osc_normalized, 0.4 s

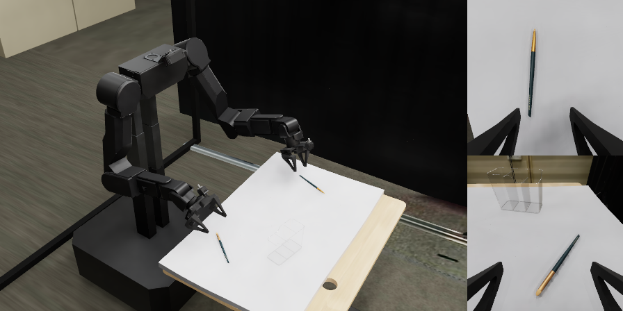R 560 -240 69, 93 -2 -36, -2 -100 0, 99. L 646 222 69, 44 -15 -88, -29 -96 2, 54. Base. Camera 1350 -1280 1243, -47 68 -56, 83 56 0

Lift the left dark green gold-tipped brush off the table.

[0.000, 0.000, 0.000, 0.000, 0.000, 0.000, -0.98, 0.084, 0.039, -0.055, 0.087, 0.155, -0.055, 0.05, 0.000, 0.000, 0.000]
